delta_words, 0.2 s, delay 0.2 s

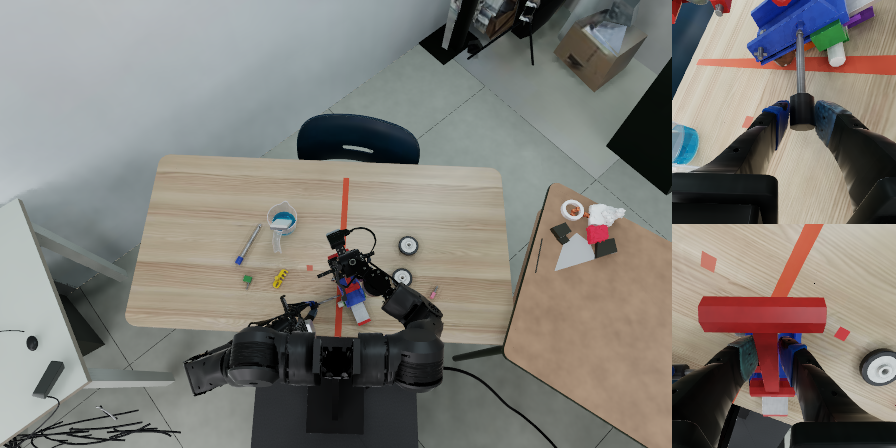R 11 1196 315, -10 96 25, 92 -1 40, 14. L -78 1260 204, 69 41 59, 30 59 -75, 17. Camera 1324, -1 94 35, 100 1 0

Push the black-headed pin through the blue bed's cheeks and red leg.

R down 5 near 1 tipaway 0 close 14 L right 6 away 1 tipaway 0 close 17
